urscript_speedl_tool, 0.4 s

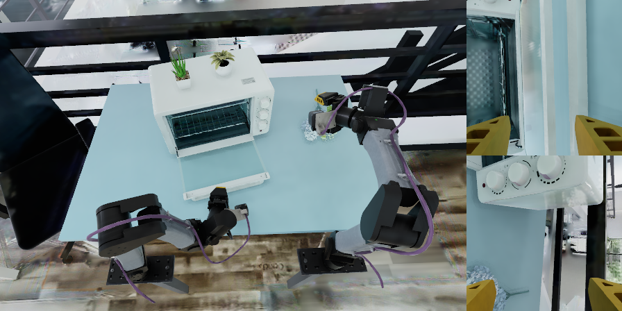R 263 619 570, -55 45 71, -11 -88 47, 61. L -53 827 364, 19 35 92, 7 93 -36, 44. Camera 893, -2 84 54, 100 2 0

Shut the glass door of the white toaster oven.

speedl(in_tool([0.000, 0.000, 0.000, 0.00, 0.00, 0.00]), a=5) # right
rq_move(92) # right
speedl(in_tool([-0.036, -0.003, 0.064, 0.00, 0.00, 0.00]), a=5) # left
rq_move(131) # left
